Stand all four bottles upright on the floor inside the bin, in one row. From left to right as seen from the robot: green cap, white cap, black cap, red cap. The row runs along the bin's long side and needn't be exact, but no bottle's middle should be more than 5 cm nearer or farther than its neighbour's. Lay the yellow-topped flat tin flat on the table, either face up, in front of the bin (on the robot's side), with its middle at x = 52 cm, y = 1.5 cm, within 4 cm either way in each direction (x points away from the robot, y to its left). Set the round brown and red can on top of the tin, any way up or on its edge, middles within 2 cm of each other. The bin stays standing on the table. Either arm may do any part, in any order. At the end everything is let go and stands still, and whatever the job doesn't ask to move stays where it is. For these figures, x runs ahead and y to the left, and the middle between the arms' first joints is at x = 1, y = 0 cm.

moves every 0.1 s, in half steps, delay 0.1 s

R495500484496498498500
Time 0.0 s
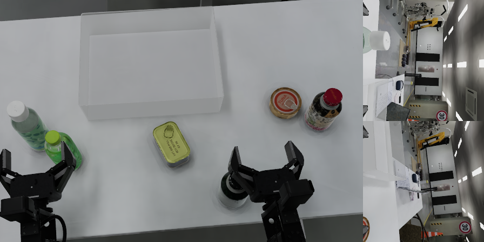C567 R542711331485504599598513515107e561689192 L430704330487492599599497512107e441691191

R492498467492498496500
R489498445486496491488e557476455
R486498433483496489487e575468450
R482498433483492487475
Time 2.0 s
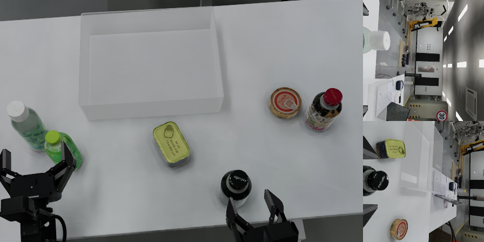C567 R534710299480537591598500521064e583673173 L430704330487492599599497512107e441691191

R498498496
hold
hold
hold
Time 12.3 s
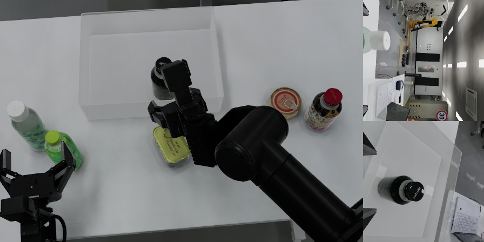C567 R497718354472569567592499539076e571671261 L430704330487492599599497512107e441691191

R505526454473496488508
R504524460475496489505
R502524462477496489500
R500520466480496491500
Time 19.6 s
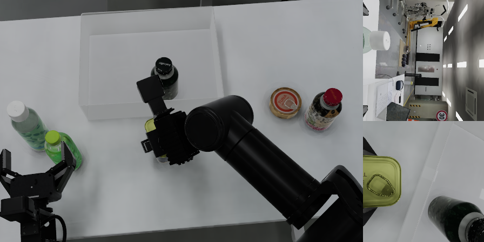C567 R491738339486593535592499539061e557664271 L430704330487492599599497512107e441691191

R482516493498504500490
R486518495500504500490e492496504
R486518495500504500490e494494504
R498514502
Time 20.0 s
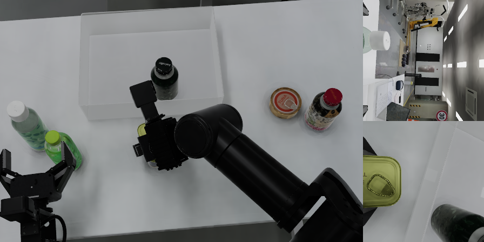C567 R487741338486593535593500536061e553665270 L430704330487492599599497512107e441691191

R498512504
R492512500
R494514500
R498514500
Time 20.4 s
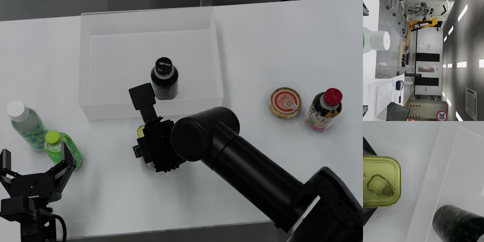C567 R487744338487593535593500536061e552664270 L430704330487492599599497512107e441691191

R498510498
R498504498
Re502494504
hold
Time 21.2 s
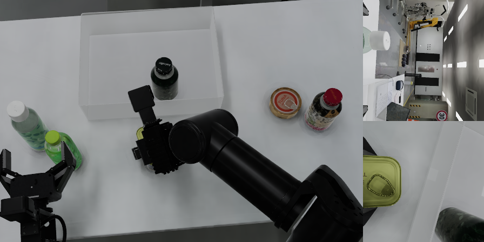C567 R486745338487593535593500536061e552664271 L430704330487492599599497512107e441691191

hold
hold
R500504502500500500514 L506508504488502499500
R500508500 L512516507474506499500
R500504500500500500515 L514512505472508500500e451496489
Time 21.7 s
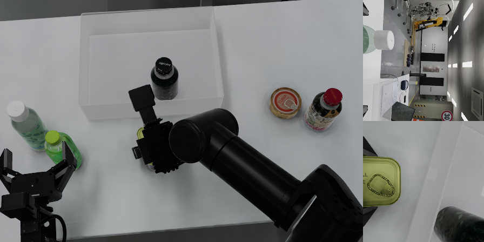C567 R486745338487593535593500536066e552664271 L431706330488499599599498512107e440691190

R502502498500500500507 L512510505472506500500e436496498
R502488494 L516510505472508502480
R504476492 L518506507472508500480
R513456489 L514506509474506499463e452498527
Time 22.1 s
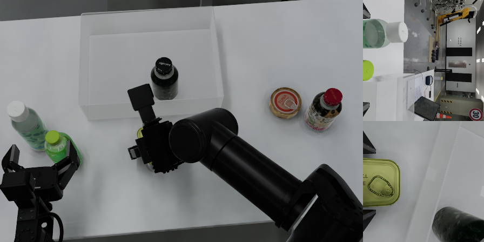C567 R486743338487593535593500536077e553663271 L433710331493522597600500507096e432691190

R519442487e544490506 L509504511478506499474e444498535
R519454491e538488506 L508502508484506503485
R542472502 L510502509492502502488
R558484503 L514508509496502500491e475496517
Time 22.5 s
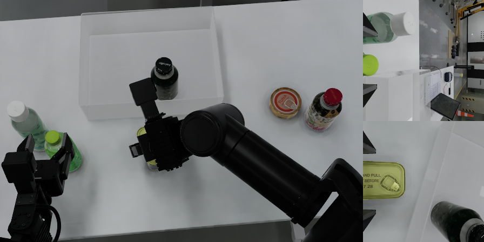C567 R489733336486593535593500536077e560662272 L435712332496536593600500504064e425691195

R576494506 L510508505498502500460e467494512
R578504504 L500502502500502502460
R578506504 L500500500500500500468
R578506504 L500500500500500500485
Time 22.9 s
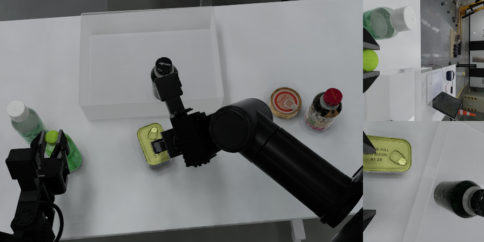C567 R501731337486592535593500536077e570661270 L436713333497538593600500503029e421690197

R578504504 L500500500500500500485e476494507
R578504504 L502500500500500500485e472492506
R576504504
R572504504
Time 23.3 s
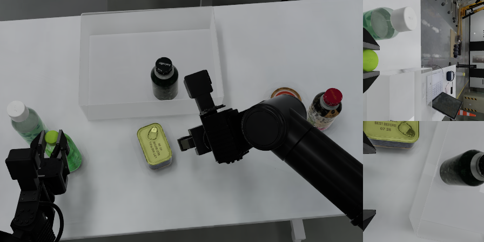C567 R516731339486592535593500536077e580659268 L436713333497538593600500504029e418689198

R568504502 L500488502
R564502502 L500476502
R556502501 L500448502
R546502501 L496430504e479494515
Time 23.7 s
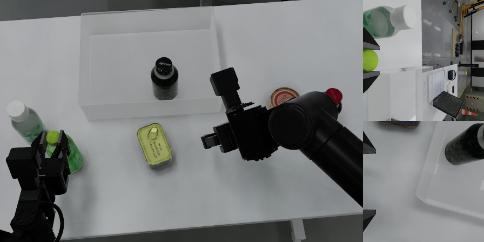C567 R528731340486592535593500536077e587656266 L437711332497539592600500503029e417689199

R532502500 L496434506e479494515
R532500500 L494464506
R534500500 L498484504
R528500502 L496492502
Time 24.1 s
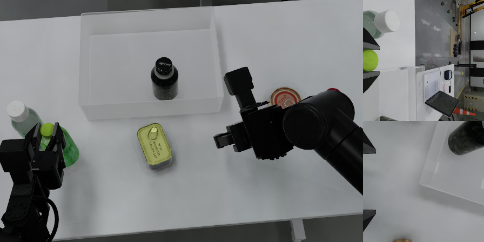C567 R534731340486593535593500536077e591655265 L437703333497538592600500503029e415688200

R524500501 L496492502
R522500501 L498492502
R522500501 L498492502
R520500499 L498492502
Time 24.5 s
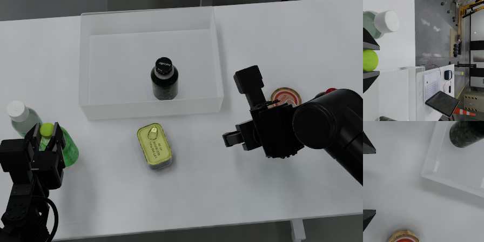C567 R538731341486593535593500536077e593654264 L437703333497538592600500503029e415688200

R518500499 L498492502
R518502499e504504494 L498492502
R516502499e502506494 L498492502e488496503
R512504495 L498494502e488496503
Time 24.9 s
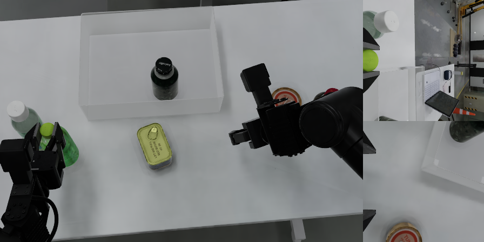C567 R542730342487592536593500536077e594653263 L437702333497538592600500503029e415688200

R508504494 L500496502
R506504496
R504504496
R504504496
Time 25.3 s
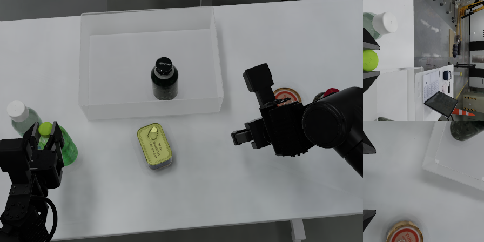C567 R543730341486592536593500536077e595653263 L436702333497538593600500504029e413688201

R504504496
R504504496
R504504496
R502504496
R502502496
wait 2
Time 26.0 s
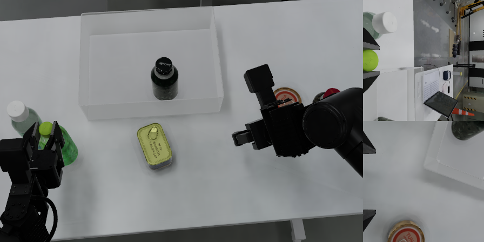C567 R543730341487593535593500536077e595653262 L436702333497538593600500503029e414688201

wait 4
L508488506
L517476513
L535446524502504500490
L548426533
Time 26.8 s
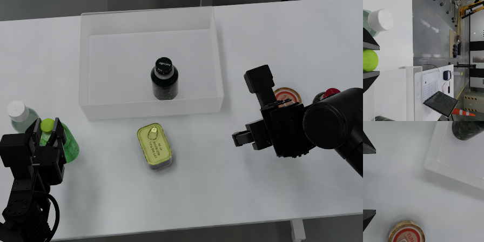C567 R543730341487593535593500536077e595653262 L439699334497539592600500503029e415688205

L558410545504506498490
L565408554502508498490
L555424557502506500490
L545442557504504498490e511482583
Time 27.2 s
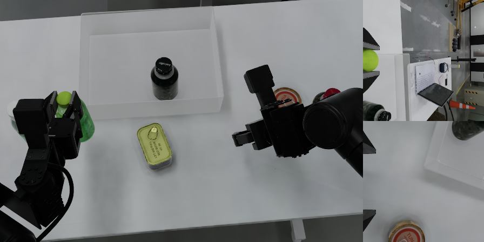C567 R543730341487593535593500536077e595653262 L450684343501539592600500499030e420689220

L539468558502504500490e500478570
L533480562502504502490
L528494566502504500490
L530506566500506498490
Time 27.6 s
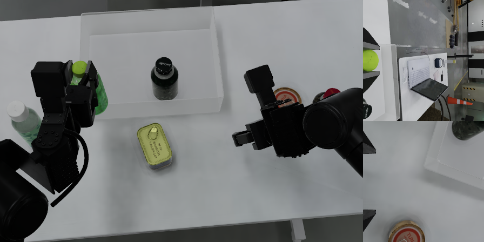C567 R543730341487593535593500536077e595653262 L457678355503538593600500496030e422685235

L519528559e490476541
L511538555500504500490e484478533
L496554544
L490558536500504502490
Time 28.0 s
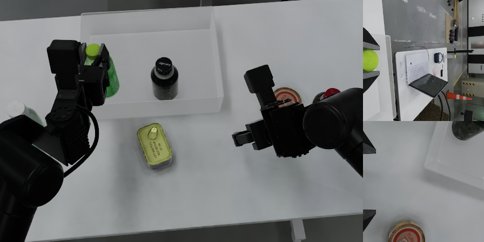C567 R543730341487593535593500536077e595653262 L460684367507537592600499493030e422681242

L489558525
L487556521
L491550518
L493548516e492494508
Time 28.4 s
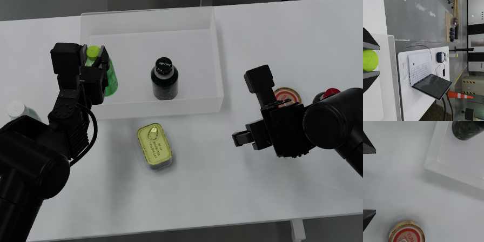C567 R543730341487593535593500536077e595653262 L458696373508537592600500491030e421680243

L495542512e492492508
L491538510
L496522506
L500520504
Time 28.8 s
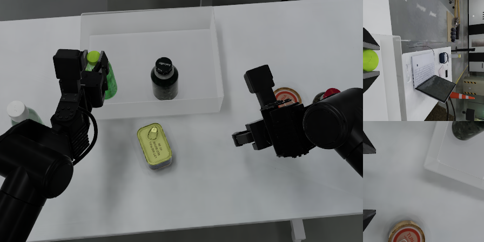C567 R543730341487593535593500536077e595653262 L456704375508538592600500492030e420679244

L504518506
L504518502
L504514502e494494506
L502514502e492494506
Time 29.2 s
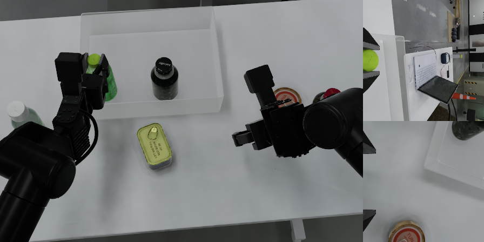C567 R543730341487593535593500536077e595653262 L456708376508538592600500492030e421679244

L498514502
L500508500
L502508500
L502512500
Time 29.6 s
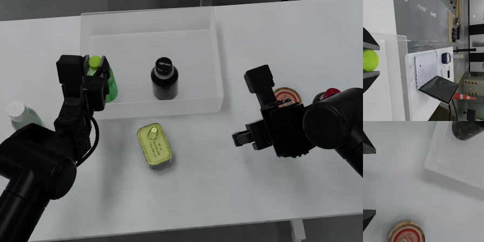C567 R543730341487593535593500536077e595653262 L456710376508538592600500492030e420679245

L504510500
L504504498
L504500498
L504500500
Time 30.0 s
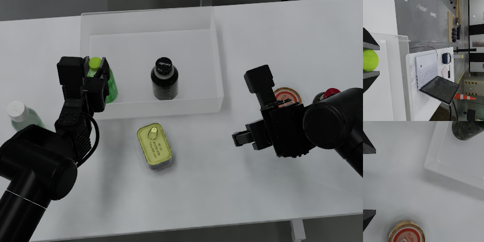C567 R543730341487593535593500536077e595653262 L456711376508538592600500492030e420679245

hold
hold
L504498500
L504498500
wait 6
R514492503506506500500 L500504500500500500514
R530484504514510501500 L500506500
R550480503522516501500 L500506498500500500516
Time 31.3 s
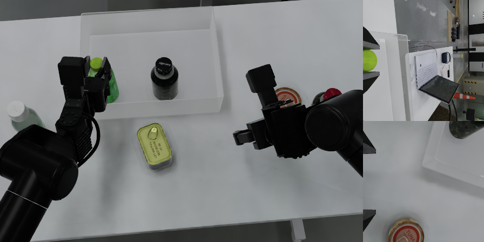C567 R544729342487591539594499533077e597653260 L456711376508537593600500491035e421679245

R562476501528520502500 L498510496498500500508
R564478496530522502495 L496502492
R562482493530522502495 L497494486
R556486493528520502493 L484476471e463496484
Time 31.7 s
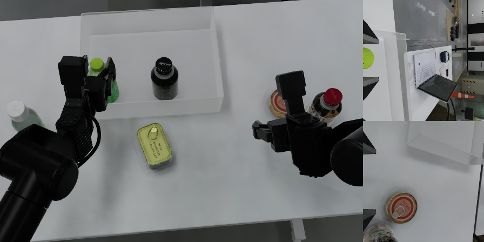C567 R555722344493580560598495518075e607653249 L457709376509536593600499491047e420679244

R552486493526520499495 L474464459e449496473
R533494492516514499500 L480476469
R533494492518514501495 L476486471
R544480500528518504500 L466488462
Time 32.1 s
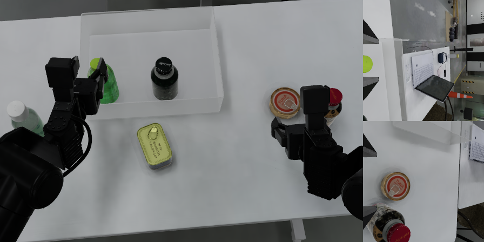C567 R564719344501568573600494504068e613652239 L454702370509536593600499491047e413679240

R550484495526518501500 L456488462
R546488495524518501500 L458494464
R540488496522516501500e502514470 L460500468
R536492496518514501500 L462502472
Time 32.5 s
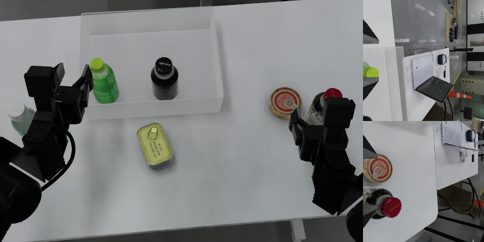C567 R574713345511551585599496490065e615652233 L447698363509536593600499491047e406678235

R520500495508508502500 L475508481
R516502497506506500500 L479508485
R520492501510508501500 L481506483
R518496499508506500500 L479506485
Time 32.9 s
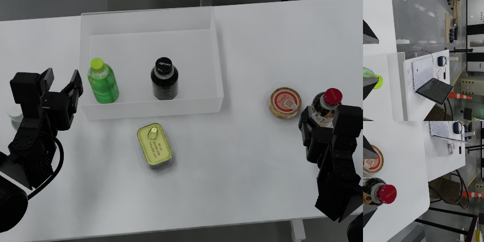C567 R578711345516544588599498483065e616654230 L443697360509536593600499491047e402677231

R514498499506504500500 L483508487
R514496501506504500500 L485508487
R514496501504504500500 L485508487
R510498501 L488510491
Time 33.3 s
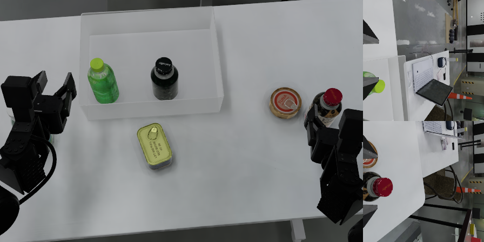C567 R581710344518540590598499480065e616654228 L440696358508536593600499491047e400677229

R512496501504504500500 L488510491
R516494503506504500500 L487508489
R510500501 L488508491
L492508496
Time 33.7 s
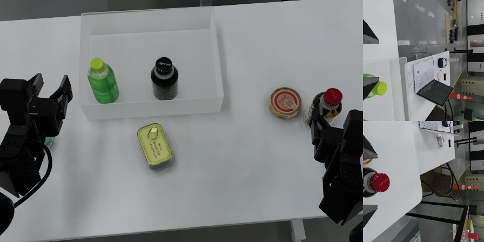C567 R583709345520538590598500478065e616654228 L438696357508537593600500491047e398676227

L496508496
L496508496
L498506498
L498506498
L498506498
L498506498
L498506498
L498506498
L498504500
L498504500
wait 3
R503510514
R506520528
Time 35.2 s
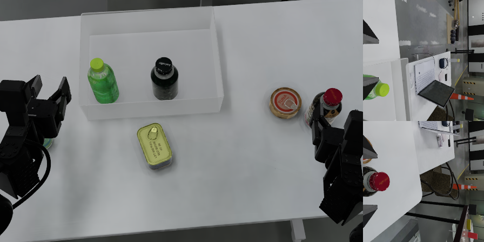C567 R584710345520537591598500478065e615655228 L438697356508537592600500491047e398676227

R508524540
R507526546
R506524542
R504520534
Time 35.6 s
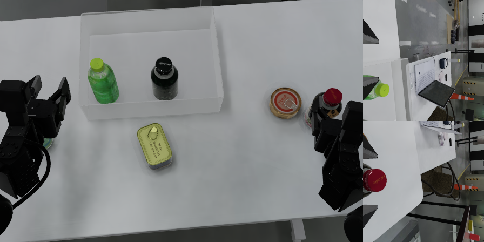C567 R586715352520537590598500478065e611660232 L438697356508537592600500491047e398676227

R503514526
R501510522
R499504514500500500460
R500500506500500500460
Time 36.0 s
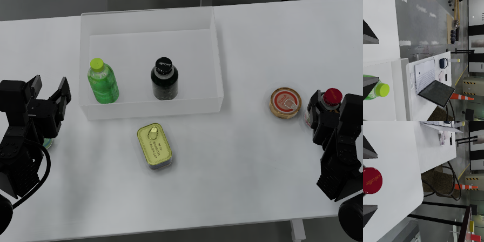C567 R586719357520537590598500478059e608663234 L438697356508537592600500491047e398676227

R500498502500500500468
R500498502500500500484
R500498502500500500485
R500498502500500500485
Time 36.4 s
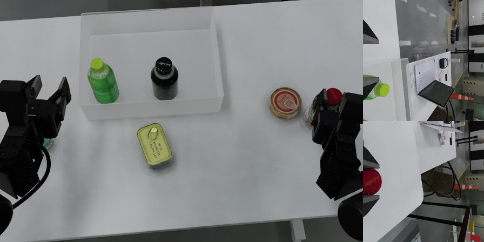C567 R586719358520537590598500478038e608663235 L438697356508537592600500491047e398676227

R500486502
R500474502
R500444502
R502416504
R504434506
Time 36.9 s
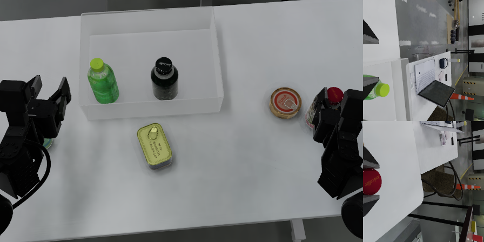C567 R586714357520539590598500478038e610660235 L438697356508537592600500491047e398676227

R504468506
R502492502
R500492502
R500492502
R500492502
R500492502
R500492502
R500494502
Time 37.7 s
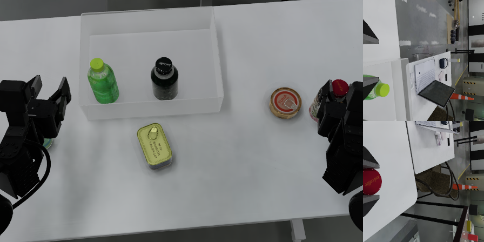C567 R586708357520538590598500478038e612657234 L438697356508537592600500491047e398676227

R500494502
R500496502
R502496502
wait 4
R488492505
R473488509500498500490
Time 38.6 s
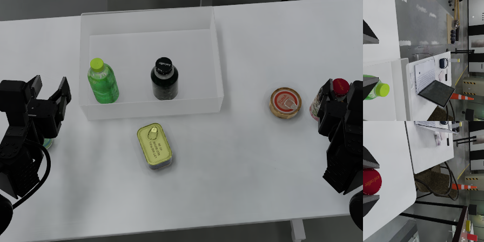C567 R586707358521538590598500478038e612657235 L438697356508537592600500491047e398676227

R449478513500492502490
R435474516500490502490
R431468520502490500490
R429468520502488500490
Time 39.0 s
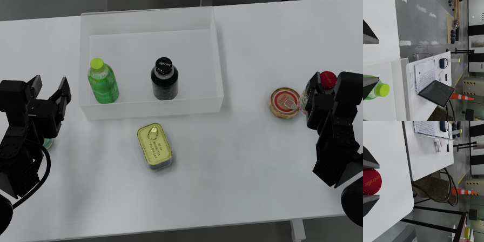C567 R577703360516538591598499482038e610658238 L438697356508537592600500491047e398676227

R429468520500488502490
R431468520500488502490
R431466520502488502490
R429468520502488500490
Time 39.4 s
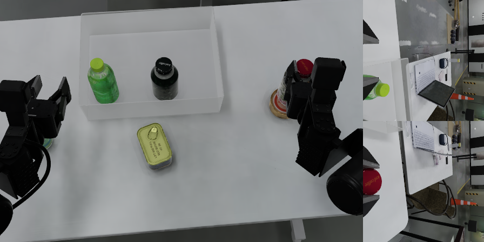C567 R564697364509538592600500491038e607659243 L438697356508537592600500491047e398676227

R427470520502486500490
R427468520502486502490
R427472520500486502490
R427476522500486502490
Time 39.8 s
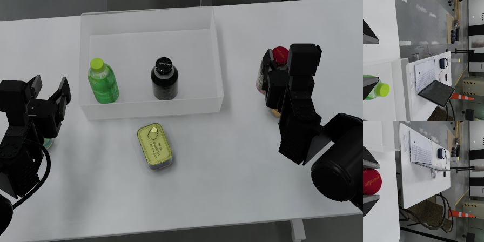C567 R551692368500538593600499500038e602660248 L438697356508537592600500491047e398676227

R427480522500486500490e460516530
R427482522500488500490e458516530
R423488520500488504490
R423490520502488502490
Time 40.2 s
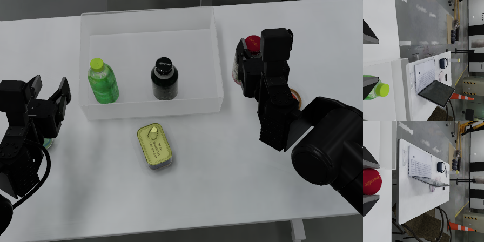C567 R537688372492538592600499509038e596661255 L438697356508537592600500491047e398676227

R425496520500488500490
R423502520500488500490
R425512520500488502490
R427524518500488502490
